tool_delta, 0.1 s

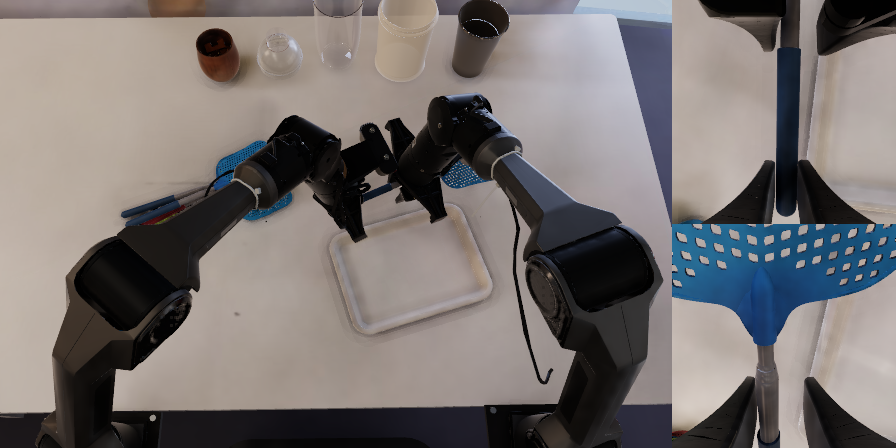R 105 779 377, -21 98 4, 39 13 -91, 25. L 22 770 348, 24 96 12, 38 2 -92, 13. Camera 858, 0 93 38, 100 0 0

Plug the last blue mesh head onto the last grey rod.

R518499498501504501501 L482500503498493499487
